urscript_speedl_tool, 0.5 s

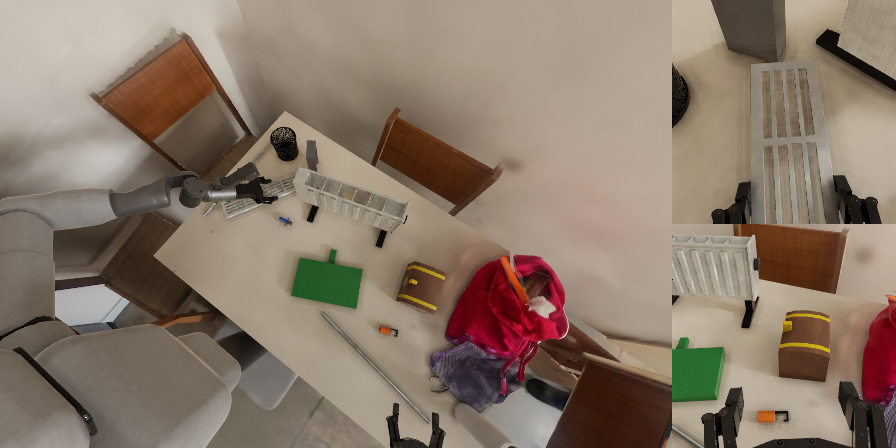R 163 605 -237, 20 29 94, 98 -3 -20, 72. L -228 833 354, 70 65 31, 40 0 -92, 62. Camera 871, 0 96 27, 100 0 0

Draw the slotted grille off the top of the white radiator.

speedl(in_tool([0.000, 0.000, 0.000, 0.00, 0.00, 0.00]), a=5) # right
rq_move(0) # right
speedl(in_tool([-0.018, 0.007, 0.020, 0.02, 0.00, -0.02]), a=5) # left
rq_move(183) # left
